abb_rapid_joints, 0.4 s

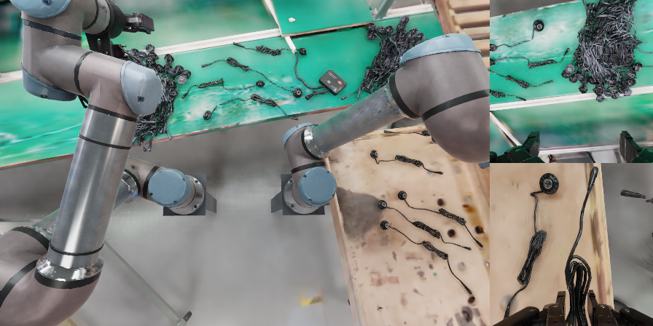R joints 11 -62 103 -130 -89 11, 247 -784 25, 1 0 -100, 100 1 1, 27. L joints 71 -127 111 -104 -81 -16, 373 287 443, 53 -1 -85, -1 100 -2, 88. Camera -108 0 986, 23 -1 -97, -1 -100 0
T_ROB_R: MoveAbsJ [11.0,-62.4,103.4,-130.4,-89.4,11.1], vmax, fine, tool0;
T_ROB_R: g_MoveTo 27.0;
T_ROB_L: MoveAbsJ [71.4,-127.5,111.1,-103.5,-81.2,-16.3], vmax, fine, tool0;
T_ROB_L: g_MoveTo 87.6;

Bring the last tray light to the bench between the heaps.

T_ROB_R: MoveAbsJ [11.0,-69.6,98.4,-118.4,-89.5,11.1], vmax, fine, tool0;
T_ROB_R: g_MoveTo 0.0;
